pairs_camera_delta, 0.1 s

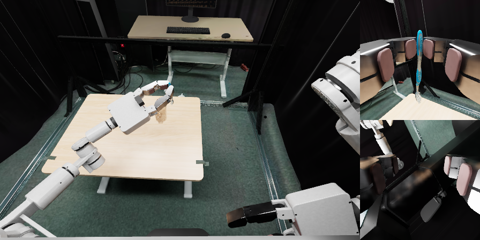R 167 330 491, -90 37 23, 42 89 19, 101. L -42 -153 774, 80 -56 20, 59 72 -36, 19. Base. Camera 791, 1 -67 -74

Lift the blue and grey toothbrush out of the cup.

R: position x=-48 y=-18 z=+17 rotation rx=-2.1 ry=-0.9 rz=+9.0 | L: position x=+5 y=+10 z=-10 rotation rx=+4.1 ry=+3.8 rz=+3.0 grip=-1 | base forward=+0 left=+0 turn_left=+0.0
